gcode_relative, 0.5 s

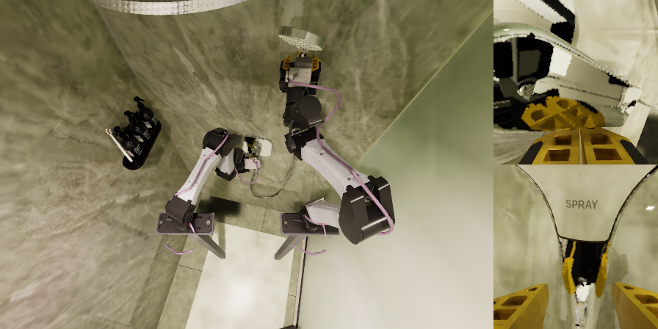R 360 -159 424, 90 -13 41, -19 -97 12, 53. L 402 -3 -239, 61 -48 -64, -77 -14 -63, 0. Camera -195 -18 856, 46 2 -89, 1 -100 -2

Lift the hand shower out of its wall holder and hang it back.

T1 G91 G1 X0.9 Y-0.2 Z-0.6 A0.4 B-0.2 C0.3 S39.2
T2 G91 G1 X-7.1 Y-30.1 Z-13.4 A-0.2 B0.1 C-0.1 S0.0
